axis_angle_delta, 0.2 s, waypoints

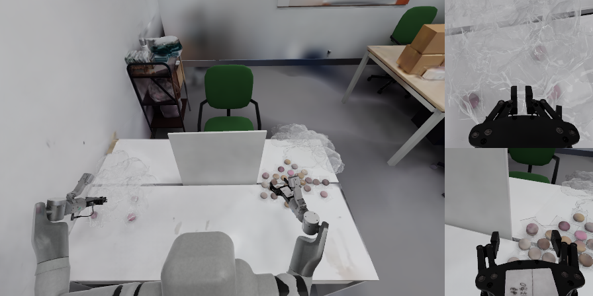R 464 -336 228, 93 23 -28, 25 -97 2, 70. L 450 544 181, 59 -14 -79, -20 -98 3, 11. Camera -73 -46 1124, 66 -2 -75, -5 -100 -2

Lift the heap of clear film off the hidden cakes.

left position: 1.4 -0.4 4.9; rotation: 0.05 -0.85 0.53 4.7; gripper: 0.0
